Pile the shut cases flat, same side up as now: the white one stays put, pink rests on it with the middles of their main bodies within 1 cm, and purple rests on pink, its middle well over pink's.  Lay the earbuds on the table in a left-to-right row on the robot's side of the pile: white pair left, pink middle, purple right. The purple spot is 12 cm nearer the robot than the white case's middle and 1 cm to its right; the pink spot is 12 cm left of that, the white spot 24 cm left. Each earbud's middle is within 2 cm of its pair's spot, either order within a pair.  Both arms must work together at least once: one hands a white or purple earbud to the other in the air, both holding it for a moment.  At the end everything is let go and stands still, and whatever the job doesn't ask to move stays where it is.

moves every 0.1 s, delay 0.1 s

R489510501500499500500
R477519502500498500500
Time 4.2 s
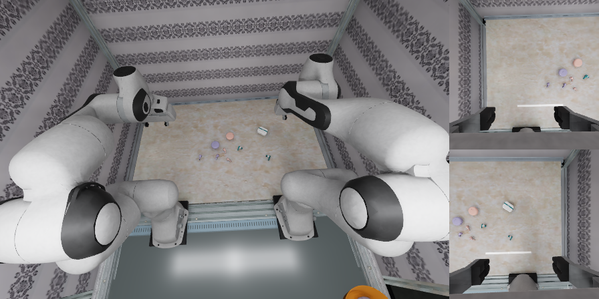C560 R572667386500600499600500504078e575583270 L417666381499600502600501501078e422582265

R475522502
R467530502499498501491
R464535502499498501491
R460539503498498501500
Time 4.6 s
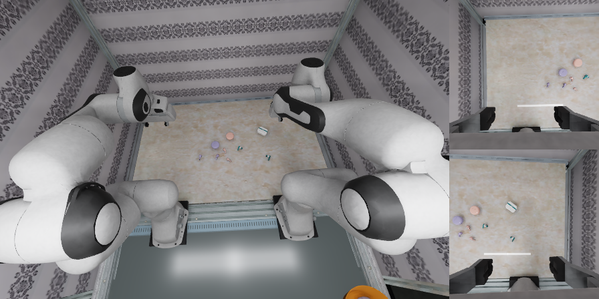C560 R566671386501600501600499508067e576582272 L417666381499600502600501501078e422582265

R469532502498499501505
R468533502498499502496
R467534503498499502500
R462537503498499502500
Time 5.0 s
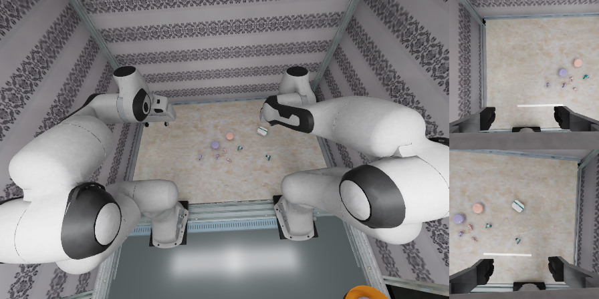C560 R557679387502600501599498511064e575579278 L417666381499600502600501501078e422582265

R470531501
R468532501498499501496
R467534501
R462537502498499502500
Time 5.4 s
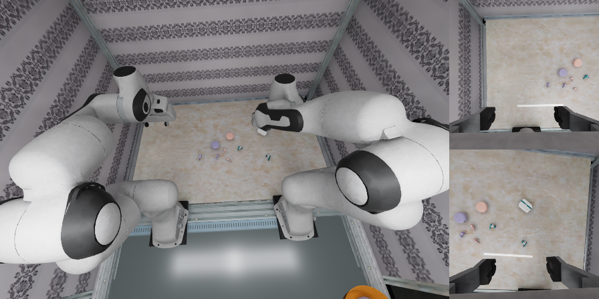C560 R548686387502600501599498514059e574577286 L417666381499600502600501501078e422582265

R469531500498499502505
R468533501497499501496
R466533502497499501500
R461535504498499501500
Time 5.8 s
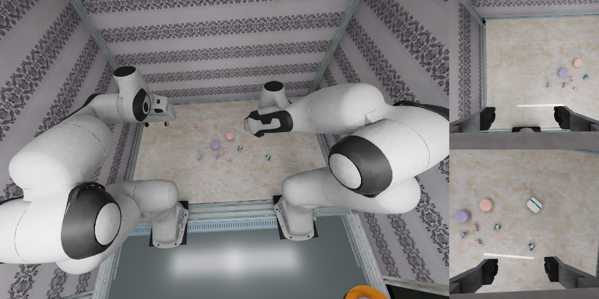C560 R540694387501600502599498516053e572576295 L417666381499600502600501501078e422582265

R468529504498499502506
R466531504497499502496
R465533505497499501500
R460536505498499501500
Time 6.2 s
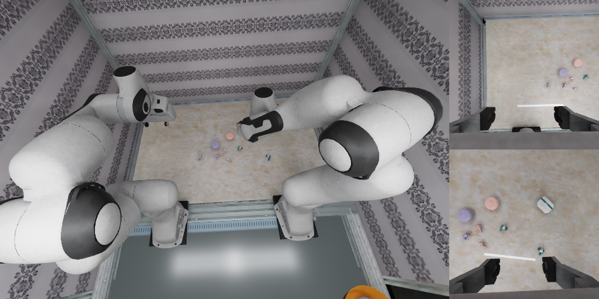C560 R531701387501600502598499519048e568576305 L417666381499600502600501501078e422582265

R468530504498499500508
R467533505498498500500
R467534506498497500496
R463537506499497500500
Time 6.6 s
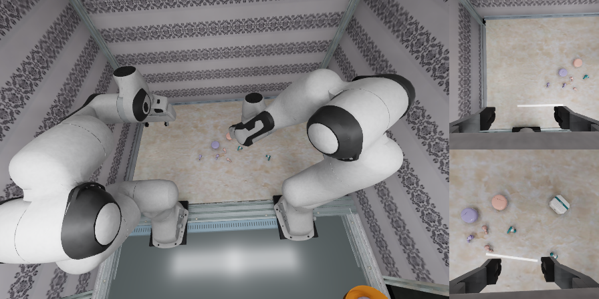C560 R522709388500600501598500520049e564577316 L417666381499600502600501501078e422582265

R470531504
R467533504498498500500
R466535504498497500500
R461537505499497500500
